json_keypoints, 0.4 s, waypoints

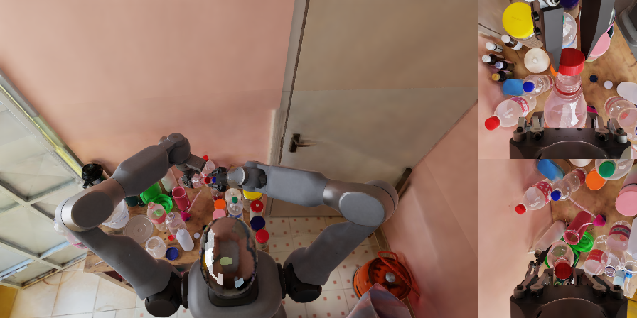R 408 74 432, 41 57 -71, -89 8 -45, 28. L 456 137 349, 11 -7 -99, -87 48 -13, 58. Camera -157 -23 1407, 56 -3 -83, -9 -100 -2
{"right": {"points": [358.9, 6.0, 517.8, 429.8, 72.4, 443.3, 386.7, 76.4, 421.6]}, "left": {"points": [443.1, 145.5, 467.7, 422.1, 155.5, 343.7, 490.1, 118.0, 353.9]}}

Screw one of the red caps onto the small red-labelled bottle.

{"right": {"points": [362.6, 13.0, 510.2, 427.6, 79.8, 432.9, 398.8, 82.7, 418.1]}, "left": {"points": [442.8, 145.2, 467.8, 428.5, 151.8, 344.8, 483.3, 121.5, 353.0]}}
